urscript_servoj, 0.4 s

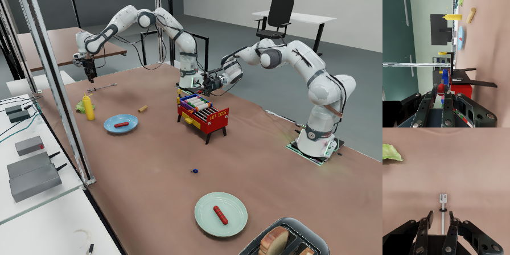R joints -33 44 -1 -81 2 127 -36, 617 -932 89, 3 0 -100, 3 -100 0, 38. L joints -95 63 -5 -69 81 77 -45, 192 -151 157, 99 13 1, 1 -2 -100, 15. Camera 1126 908 806, -53 -65 -55, -78 63 0
servoj([-0.5817, 0.7633, -0.0088, -1.4104, 0.0346, 2.2178, -0.6304]) # right
rq_move(141) # right
servoj([-1.6530, 1.1003, -0.0788, -1.2103, 1.4195, 1.3399, -0.7786]) # left
rq_move(209) # left

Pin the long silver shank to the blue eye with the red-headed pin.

rq_move(142) # right
servoj([-1.6477, 1.1243, -0.0768, -1.1829, 1.4190, 1.3432, -0.7767]) # left
rq_move(255) # left
